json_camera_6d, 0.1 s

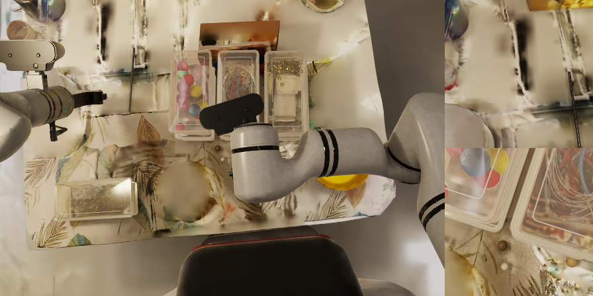R 65 40 792, 8 9 99, 95 -32 -5, 23. L -266 -109 820, 10 -22 97, 99 3 -10, 19. Camera 866, -9 -16 -98
{"right": {"position": [0.065, 0.040, 0.792], "rotation": [-0.310, -0.944, 0.112, 0.947, -0.317, -0.048], "gripper": 0.023}, "left": {"position": [-0.266, -0.109, 0.820], "rotation": [0.008, -0.974, -0.227, 0.994, 0.031, -0.100], "gripper": 0.019}}

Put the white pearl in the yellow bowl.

{"right": {"position": [0.025, 0.050, 0.802], "rotation": [-0.349, -0.930, 0.111, 0.934, -0.355, -0.033], "gripper": 0.024}, "left": {"position": [-0.266, -0.109, 0.820], "rotation": [0.007, -0.974, -0.227, 0.994, 0.031, -0.101], "gripper": 0.020}}
